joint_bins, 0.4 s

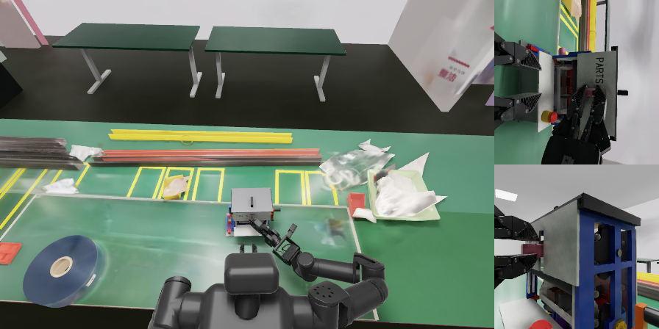R joints -50 -61 95 -125 -144 -24 25, 435 -9 230, 65 76 2, 1 1 -100, 22. L joints 5 23 -65 -123 14 12 73, 336 5 159, 97 7 -24, 8 -100 1, 40. Camera -105 0 1324, 64 2 -77, 4 -100 1

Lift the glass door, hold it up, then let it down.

135 140 133 152 130 132 142 21 128 128 128 128 128 129 128 95
